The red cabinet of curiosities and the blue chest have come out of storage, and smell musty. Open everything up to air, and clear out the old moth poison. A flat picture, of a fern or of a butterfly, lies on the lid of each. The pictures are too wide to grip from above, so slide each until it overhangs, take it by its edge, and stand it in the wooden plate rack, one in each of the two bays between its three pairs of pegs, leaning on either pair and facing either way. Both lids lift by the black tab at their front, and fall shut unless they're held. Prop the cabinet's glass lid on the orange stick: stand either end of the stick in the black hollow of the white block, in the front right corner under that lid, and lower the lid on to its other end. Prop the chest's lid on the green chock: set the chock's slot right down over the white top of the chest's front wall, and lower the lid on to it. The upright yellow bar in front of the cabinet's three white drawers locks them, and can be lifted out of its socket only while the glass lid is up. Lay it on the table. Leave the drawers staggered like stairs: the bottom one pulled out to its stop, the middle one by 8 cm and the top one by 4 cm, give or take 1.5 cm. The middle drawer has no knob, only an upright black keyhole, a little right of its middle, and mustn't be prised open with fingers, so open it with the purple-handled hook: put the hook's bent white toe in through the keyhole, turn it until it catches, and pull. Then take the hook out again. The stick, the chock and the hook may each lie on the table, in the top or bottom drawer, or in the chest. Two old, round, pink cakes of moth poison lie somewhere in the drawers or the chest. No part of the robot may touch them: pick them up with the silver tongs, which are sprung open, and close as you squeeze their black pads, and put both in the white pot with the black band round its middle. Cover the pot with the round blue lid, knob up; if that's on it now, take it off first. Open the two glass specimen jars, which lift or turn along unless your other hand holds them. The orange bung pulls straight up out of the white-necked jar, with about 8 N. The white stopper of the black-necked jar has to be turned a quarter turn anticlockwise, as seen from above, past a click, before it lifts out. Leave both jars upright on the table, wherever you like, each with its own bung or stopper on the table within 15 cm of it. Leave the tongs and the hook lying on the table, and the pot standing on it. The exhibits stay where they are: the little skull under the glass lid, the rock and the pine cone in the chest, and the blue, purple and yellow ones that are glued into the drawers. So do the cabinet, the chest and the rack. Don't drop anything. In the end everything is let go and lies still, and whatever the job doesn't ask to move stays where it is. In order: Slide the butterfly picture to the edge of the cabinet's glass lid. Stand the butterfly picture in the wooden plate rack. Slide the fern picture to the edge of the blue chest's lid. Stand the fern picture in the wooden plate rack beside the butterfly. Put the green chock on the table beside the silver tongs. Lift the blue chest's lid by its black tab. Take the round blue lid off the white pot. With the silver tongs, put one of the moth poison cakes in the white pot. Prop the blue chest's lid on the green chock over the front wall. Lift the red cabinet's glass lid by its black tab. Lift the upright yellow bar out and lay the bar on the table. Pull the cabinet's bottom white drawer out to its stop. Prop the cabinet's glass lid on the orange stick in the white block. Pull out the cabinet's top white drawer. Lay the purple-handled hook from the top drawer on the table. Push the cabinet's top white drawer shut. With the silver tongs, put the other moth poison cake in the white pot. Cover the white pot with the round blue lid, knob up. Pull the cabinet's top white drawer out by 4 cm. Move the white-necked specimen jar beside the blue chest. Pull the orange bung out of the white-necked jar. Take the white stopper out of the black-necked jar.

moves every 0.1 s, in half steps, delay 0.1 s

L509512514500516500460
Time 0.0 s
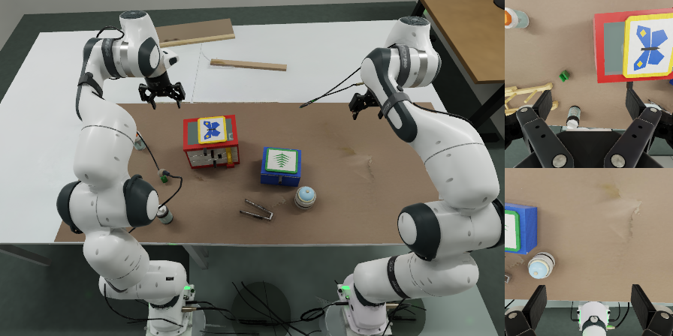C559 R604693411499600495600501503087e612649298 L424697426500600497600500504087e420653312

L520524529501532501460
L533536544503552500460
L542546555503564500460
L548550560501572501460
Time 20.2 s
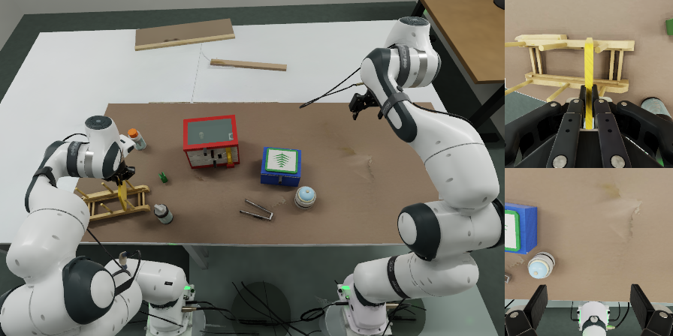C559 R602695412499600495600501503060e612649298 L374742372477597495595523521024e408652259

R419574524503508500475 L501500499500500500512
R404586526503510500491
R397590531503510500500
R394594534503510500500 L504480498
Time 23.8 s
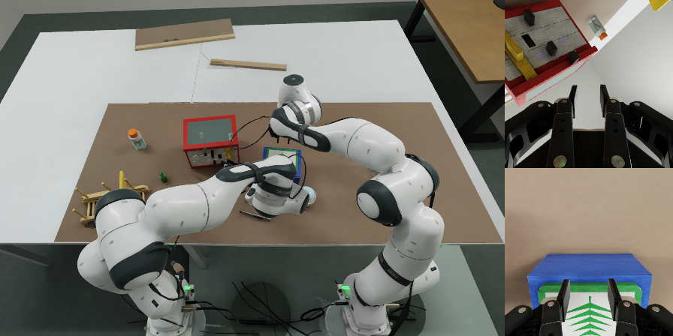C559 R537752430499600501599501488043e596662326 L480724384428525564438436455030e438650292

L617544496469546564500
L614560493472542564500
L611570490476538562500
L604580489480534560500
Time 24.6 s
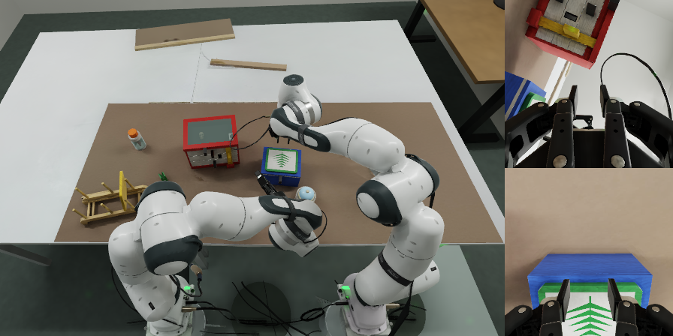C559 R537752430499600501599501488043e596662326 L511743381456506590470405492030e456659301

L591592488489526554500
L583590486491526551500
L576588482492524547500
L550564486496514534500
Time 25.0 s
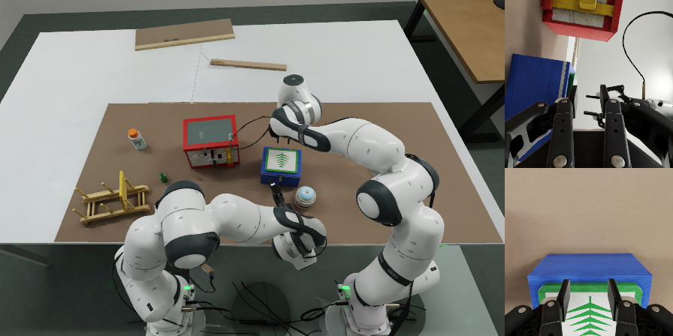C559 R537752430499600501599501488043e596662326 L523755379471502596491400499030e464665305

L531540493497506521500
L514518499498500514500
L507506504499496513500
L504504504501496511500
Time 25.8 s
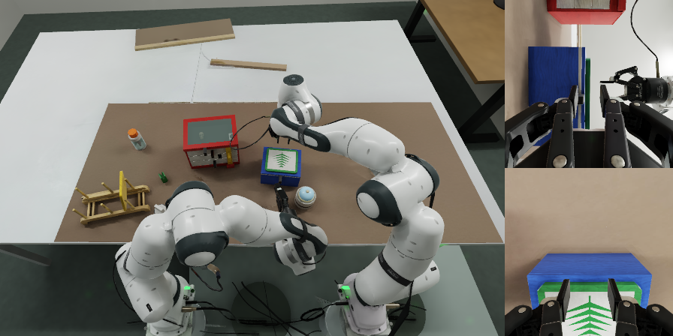C559 R537751430500600500599501488043e596662326 L527759379475500597500400501030e468668306

L500506497
L497502497
hold
L496498499
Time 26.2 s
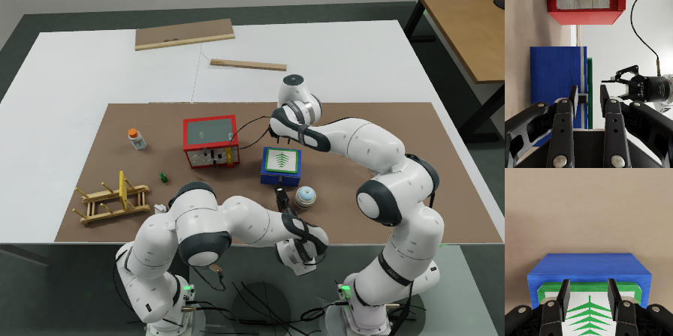C559 R537751430500600500599501488043e596662326 L527760378474500597501400500030e469669307

L496498499
L496498499
L496498499
hold
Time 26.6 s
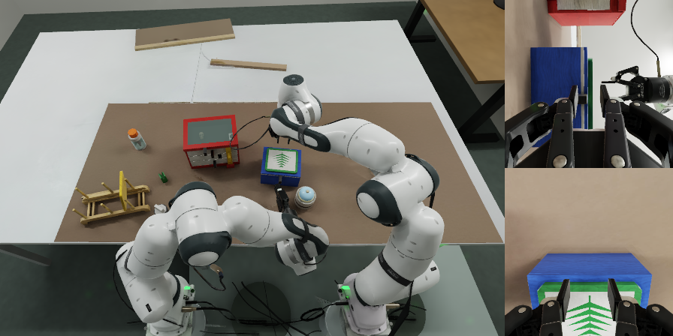C559 R537751430500600500599501488043e596662326 L527760378474500596501400500030e469669307

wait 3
R501514501
R500530503
R500542503
R500552503
R500546492
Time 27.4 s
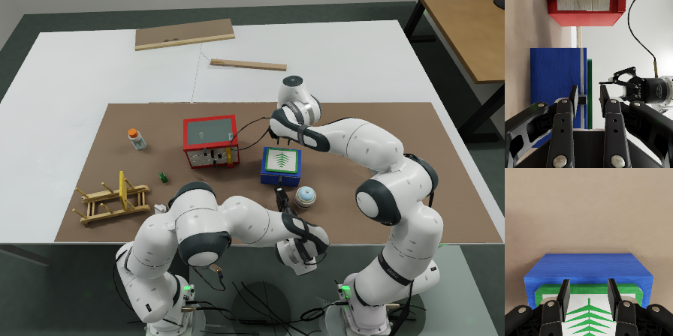C559 R537756429500600498599500488043e595663327 L527760378473500596501400500030e469669307

R500536479506500503500
R498524466506502503500
R501516455506502503500
R500506446506502503500
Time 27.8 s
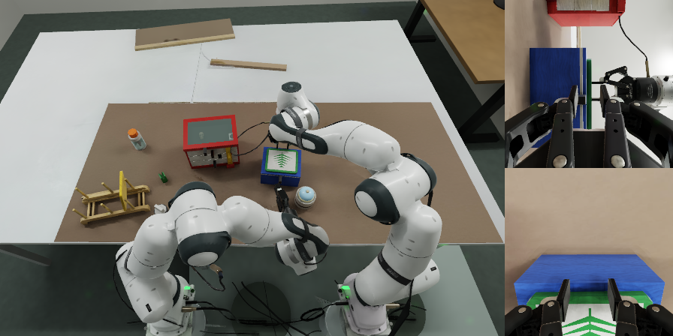C559 R536760427500600499599500489043e595663327 L527760378473500596501400500030e469669307

R501506439
R500504441
R499502442504502504500
R498500455
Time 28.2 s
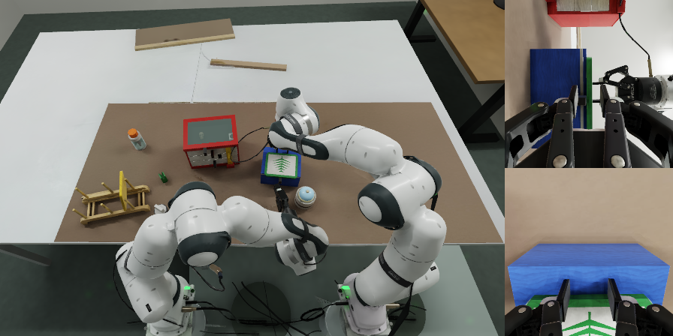C559 R536760421501600500599499489043e596660323 L527760378473500596501400500030e469669306

R498498466
R499486477500502503500
R499474483
R498460487
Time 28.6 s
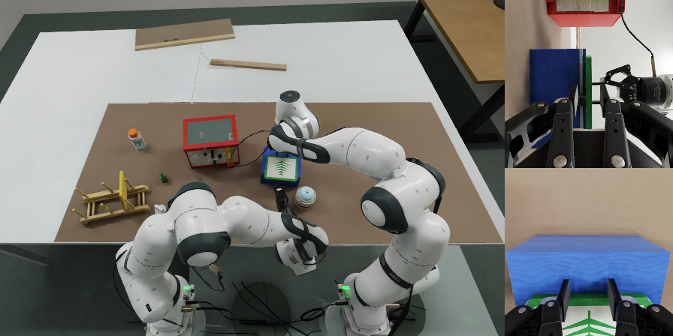C559 R536759419501600500599499489043e596659320 L527760378473500596501400500030e469669306

R497446492
R495442493
R497442494
R495460493
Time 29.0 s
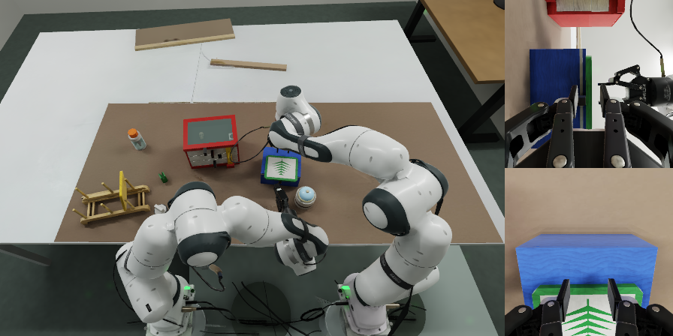C559 R536752419502600501599498489043e597658319 L527760378473500596501400500030e469669306

R495478490
R494490489
R495496488
R494498489
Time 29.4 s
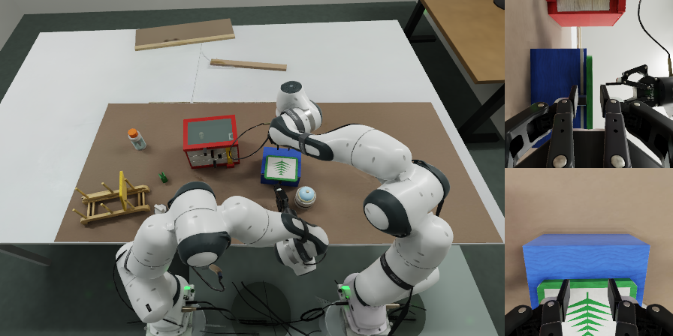C559 R536749420502600501599498489043e597658318 L527760378474500596501400501030e469669306

R494498489
R494498489
R497498492
R501498493
R504498496
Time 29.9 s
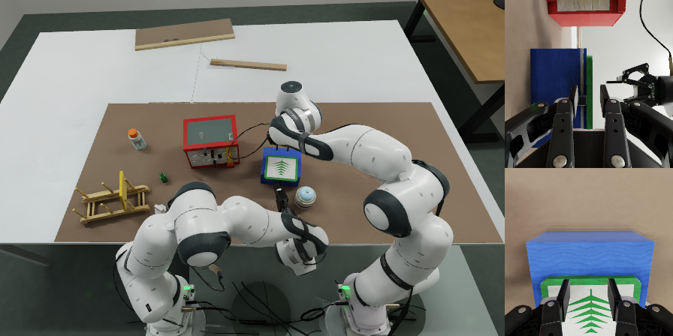C559 R535749419500600500599500488043e597657318 L527760378474500596501400501030e469669306

R506498497
R506500497
R503502497
R503504497
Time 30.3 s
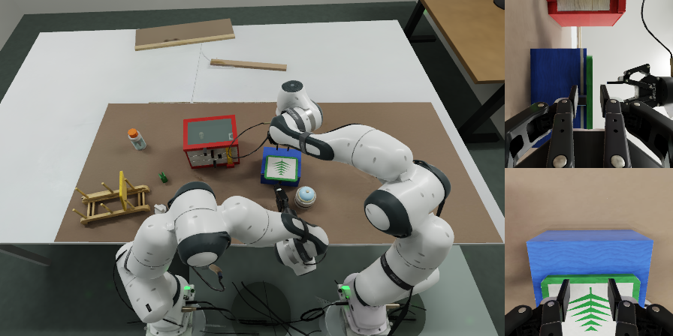C559 R535749418500600500599500488043e597657318 L527760378474500596501400501030e469669306

hold
hold
hold
hold
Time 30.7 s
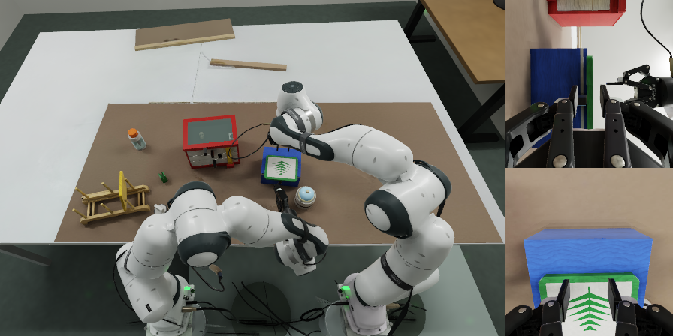C559 R536749418500600499599500488043e597657318 L527760378474500596501400501030e469669306

hold
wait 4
L499500513
L500502524
L498502536
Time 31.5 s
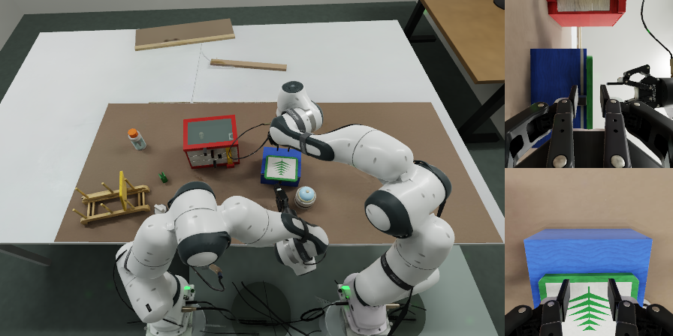C559 R536749418500600499599500488043e597657318 L527760379473500596501400501030e468669307

L495500544
L495500547
L497498545
L495496541
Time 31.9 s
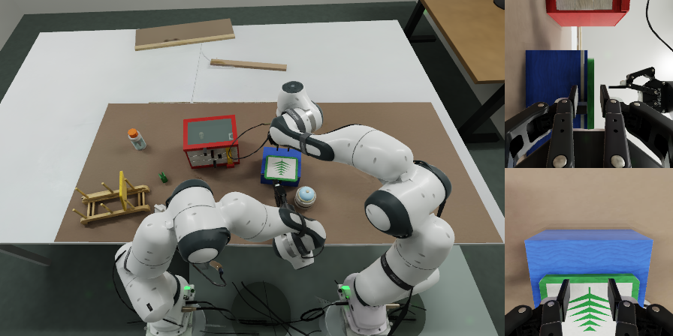C559 R536749418500600500599500489043e597657318 L525760385473501596500400501030e468669309

L494496540501498501500
L497496527
L501496517
L508498510
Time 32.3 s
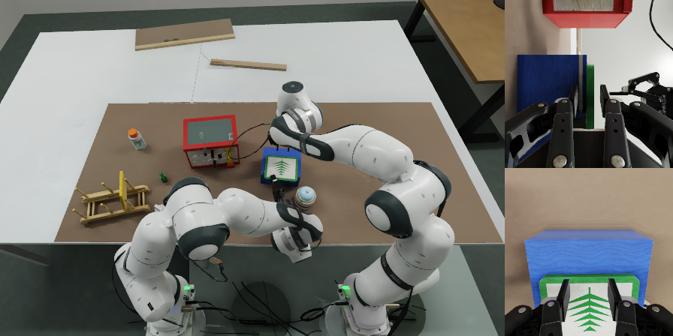C559 R536749418500600500599500489043e597657318 L523760389472500596500400500030e467669310

L510498507
L510498507
L510498507
L509498505
L507500504
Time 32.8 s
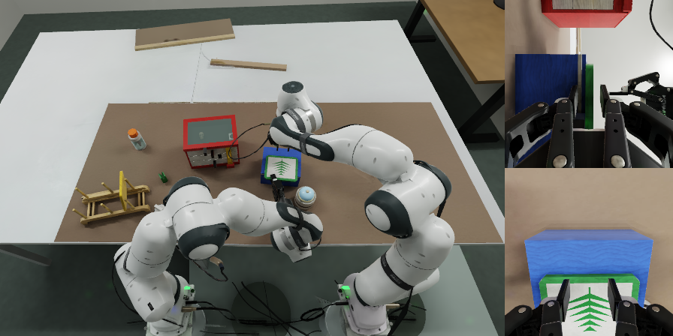C559 R536749418500600500599500488043e597657318 L523760390473500596500400500030e467669310

L506500503
L504502501
L503504500
L503504497
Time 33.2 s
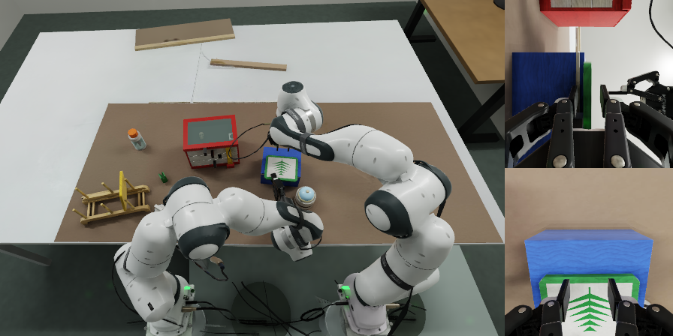C559 R536749418500600500599500488043e597657318 L524759390472500596501400500030e467669310

L503504497
L501504499
hold
hold
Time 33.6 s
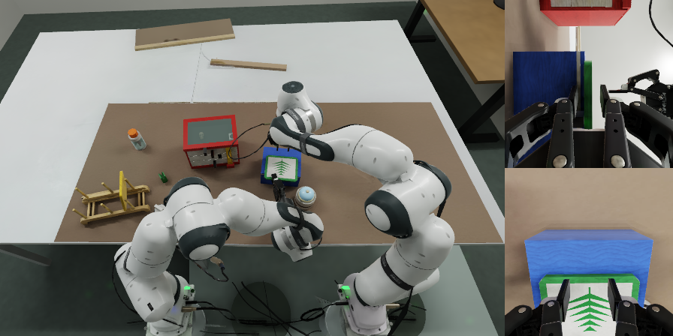C559 R536749418500600500599500488043e597657318 L524760390473500596501400500030e467669310

hold
hold
hold
R509486511500492500500 L499498499500500500470
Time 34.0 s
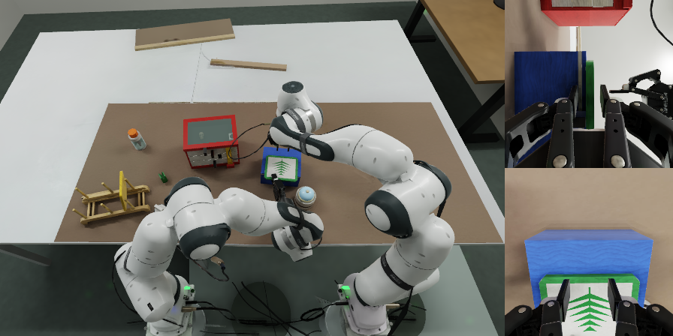C559 R536749418500600500599500488043e598657318 L524760390473500596501400500030e467669310

R519474520499484501500 L499498499500500500470
R533454538500474500500 L499498499500500500470
R544438550500466500500 L499498499500500500486
R551424560500458500500 L499500499500500500490
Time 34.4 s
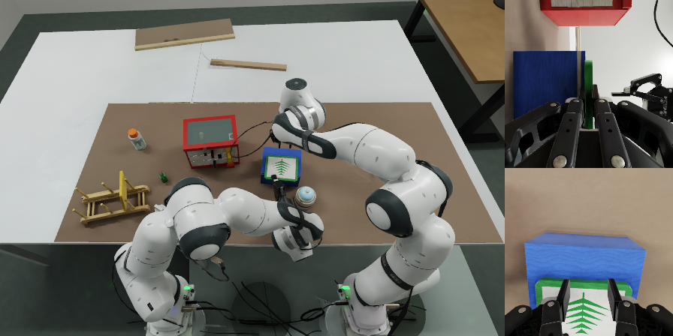C559 R540744424499600502600501502043e599657318 L524760390473500596501400500010e467669310

R554418565499454499500 L499500499500500500490
R554420565499454499500 L497476492500500500490
R553426567499456499500 L496454483497500500490
R545442557497464500500 L496420480
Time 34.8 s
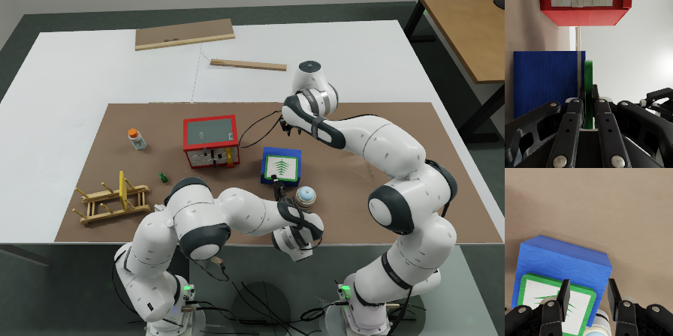C559 R548732431498600504597501522043e601657320 L524759390473500596502400500010e466668309

R538454548496470499500 L493392478497502500490
R524470533496480499500 L488366481
R515482522497488497500 L481354483
R509490514497494497500 L477348487494500500490
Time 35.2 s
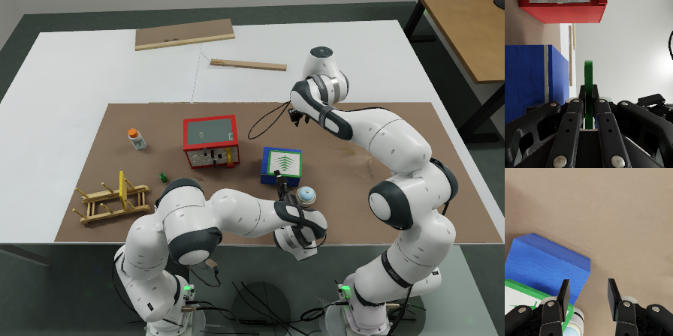C559 R554726437497600504594501534043e602658322 L527743388473499596502400500010e460662304

R508494510 L474348490493500499490
R507496507 L460350494495494493490
R507496507 L449354497495488488490
R506496505 L419372497497476476490
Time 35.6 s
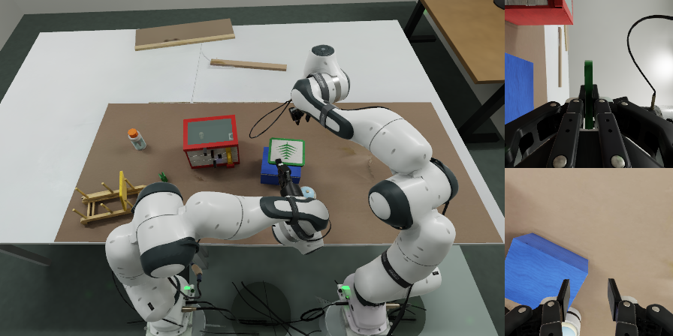C559 R554726437497600505594501535043e602658322 L525720388470500595500400500010e449655297

R505498507 L397390498500466467490
R505498507 L375418501501456457490
R503498506 L358442501500448452490
R502498507 L347464502501444445490
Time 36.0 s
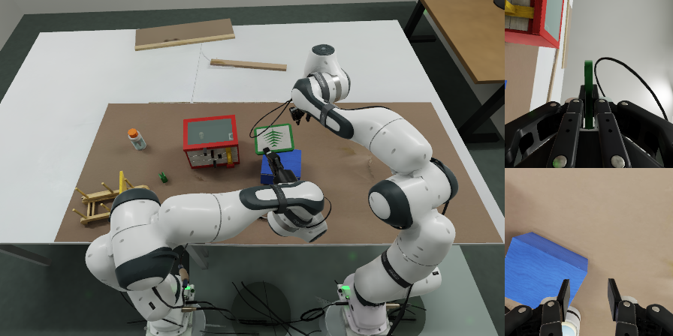C559 R555726437498600504594501535043e602659323 L509706389453508588482402500010e440651291

R500500506 L341478499503440443490
R500502506 L337484495507436442490
L338488491511434440490
L341490485514432440490
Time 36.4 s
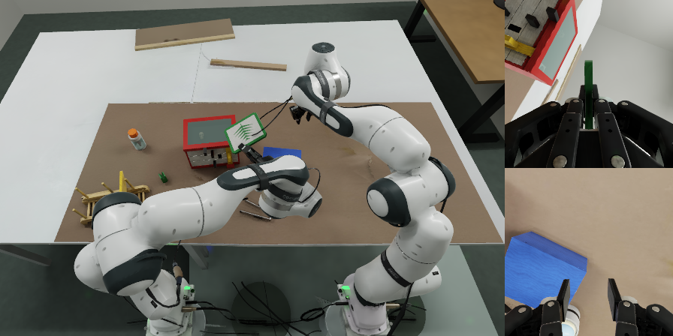C559 R555726438498600502594501535043e602660324 L486705390433524570456411489010e434649288

L345492481517430440490
L350494478521430441490
R504498498 L356494475524428444490
R504498498 L361496472527428443490
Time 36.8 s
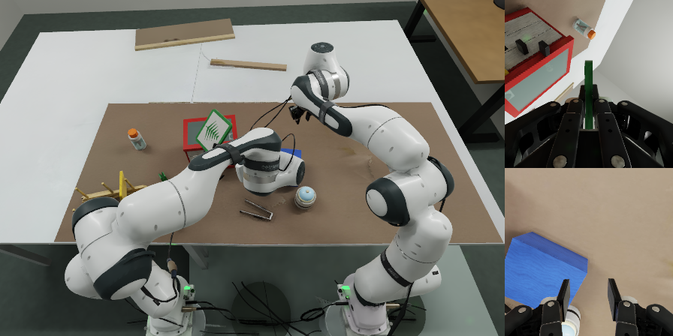C559 R554726438498600502593501535043e602660324 L464705389422542547440428465010e427648285

R504498498 L365498470528428445490
L370498468531428447490
L374498470533428449490
L378502471537426450490
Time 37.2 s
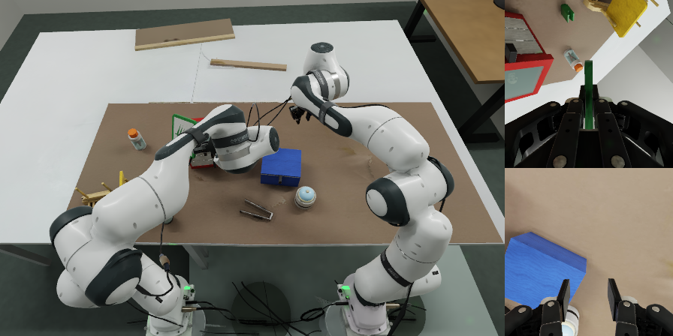C559 R555726438498600503593501536043e602660324 L444705387423558525442451434010e421648281

L381504471539426451490
L387506473542426454490
L390508473543426455490
L394510471543426458490
